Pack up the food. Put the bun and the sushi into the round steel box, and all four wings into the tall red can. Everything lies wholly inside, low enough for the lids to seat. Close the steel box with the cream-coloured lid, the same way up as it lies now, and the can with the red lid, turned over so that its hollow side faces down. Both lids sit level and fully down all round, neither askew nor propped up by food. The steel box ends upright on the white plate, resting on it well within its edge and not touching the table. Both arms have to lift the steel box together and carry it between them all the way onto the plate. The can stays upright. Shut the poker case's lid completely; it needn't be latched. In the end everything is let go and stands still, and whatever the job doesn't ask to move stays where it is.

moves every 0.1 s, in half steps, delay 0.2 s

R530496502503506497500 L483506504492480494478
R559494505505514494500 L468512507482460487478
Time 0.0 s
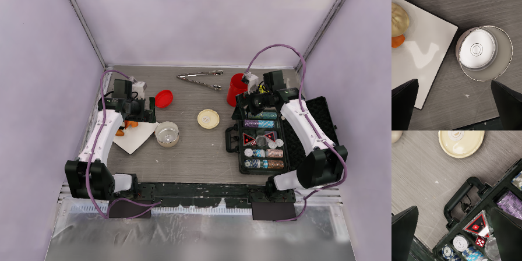C562 R551696378442573536574529561087 L450703373524583551597483482088

R609488508510524488500 L446522512471434478484
R643478508514530483500 L432526516462414473500
R662468503518534479500 L427518522461404469500
R668466503519532477500 L428508526463398469500
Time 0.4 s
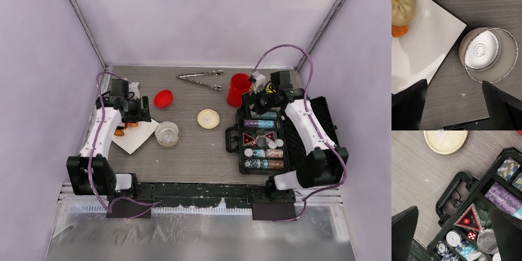C562 R561697380448575541580527553087 L445707374520587546597477502066

R665468503518532476500 L430508524463396469500
R662466506519530474500 L431510520462396468500
R663460512522530474500 L431512520460396466500
R663452515523528473500 L431512520459394468500
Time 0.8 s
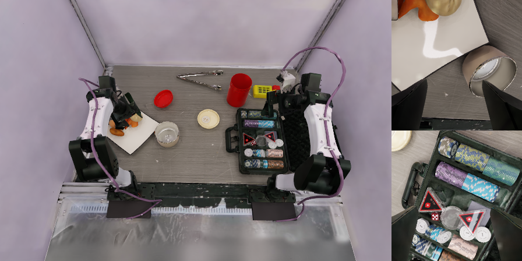C562 R588695380466576555592516535087 L433712377512593535580470552066

R666450520525530471500 L432514518459394468500
R670452525523530470500 L435514515457394467500
R671456530523530470500 L433514514457394467500
R674454532523530470500 L433512514456394465500
